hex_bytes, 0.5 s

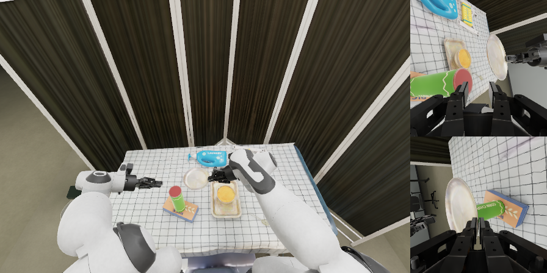R 15 810 479, -76 64 12, 63 77 -12, 4. L -250 799 446, 88 45 18, 48 -86 -19, 30. Camera 1127, -2 72 69, 100 2 0

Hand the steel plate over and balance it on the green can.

71872D91984E7CA7C3FFF8138547D986B7926ADA54
